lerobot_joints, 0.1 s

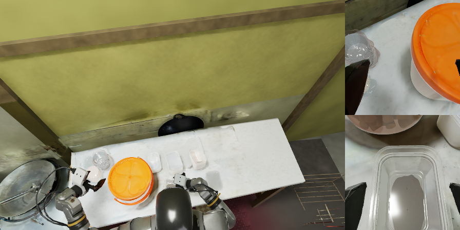R joints -13 -24 28 -23 -2 41 52, 223 3 63, 20 75 -64, 96 -26 -1, 82. L joints 20 82 63 6 -32 53 -83, 229 346 277, 70 -42 -57, -48 -87 5, 82. Camera -100 7 1187, 57 -2 -82, -7 -100 -2
{"right_j1.pos": -12.7, "right_j2.pos": -24.3, "right_j3.pos": 27.5, "right_j4.pos": -23.0, "right_j5.pos": -2.4, "right_j6.pos": 40.7, "right_j7.pos": 51.6, "right_grip.pos": 100, "left_j1.pos": 20.1, "left_j2.pos": 81.9, "left_j3.pos": 63.1, "left_j4.pos": 6.2, "left_j5.pos": -32.0, "left_j6.pos": 52.6, "left_j7.pos": -83.5, "left_grip.pos": 100}

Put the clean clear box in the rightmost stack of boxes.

{"right_j1.pos": -12.6, "right_j2.pos": -23.7, "right_j3.pos": 28.4, "right_j4.pos": -22.2, "right_j5.pos": -3.2, "right_j6.pos": 40.3, "right_j7.pos": 50.5, "right_grip.pos": 100, "left_j1.pos": 20.1, "left_j2.pos": 81.9, "left_j3.pos": 63.1, "left_j4.pos": 6.2, "left_j5.pos": -32.0, "left_j6.pos": 52.6, "left_j7.pos": -83.5, "left_grip.pos": 100}
